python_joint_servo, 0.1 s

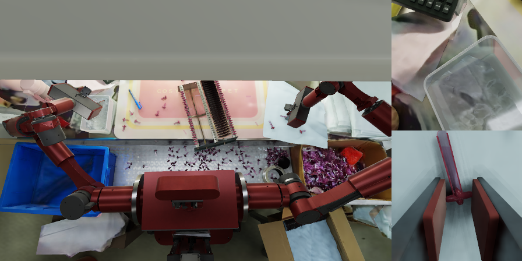R joints 50 44 -38 -99 122 88 -24, 381 -469 164, 1 0 -100, 90 -43 0, 17. L joints -18 51 -40 -121 -93 120 -40, 448 413 279, 58 -2 -81, -50 -80 -34, 92. Torso joints 386. Base. Camera 65 -20 1036, 28 -1 -96, -2 -100 0
right.servo_j([0.879, 0.762, -0.660, -1.733, 2.130, 1.529, -0.412])
right.gripper.move(0.017)
left.servo_j([-0.306, 0.886, -0.707, -2.111, -1.617, 2.103, -0.704])
left.gripper.move(0.092)
torso.move(0.386)
base.move(0.000, 0.000, 0.000)

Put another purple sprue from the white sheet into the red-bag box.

right.servo_j([0.892, 0.765, -0.656, -1.721, 2.142, 1.548, -0.416])
right.gripper.move(0.004)
